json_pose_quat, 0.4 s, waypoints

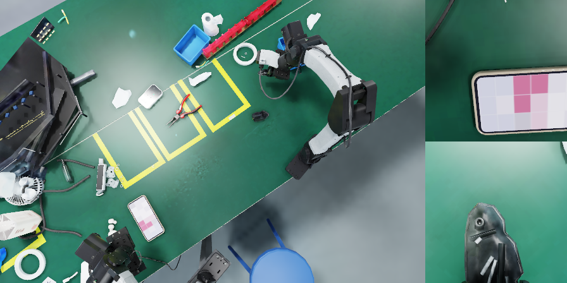R 336 -453 98, 29 16 -94, 55 -84 3, 23. L 281 365 153, 3 9 -100, 95 -33 0, 97. Camera 240 18 1025, 9 -12 -99, -75 -66 1
{"right": {"position": [0.336, -0.453, 0.098], "rotation": [0.034, -0.944, -0.285, -0.163], "gripper": 0.023}, "left": {"position": [0.281, 0.365, 0.153], "rotation": [0.029, -0.814, -0.580, -0.038], "gripper": 0.097}}

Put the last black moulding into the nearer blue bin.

{"right": {"position": [0.304, -0.608, 0.103], "rotation": [-0.027, -0.971, -0.156, -0.181], "gripper": 0.000}, "left": {"position": [0.282, 0.365, 0.153], "rotation": [0.029, -0.813, -0.580, -0.039]}}
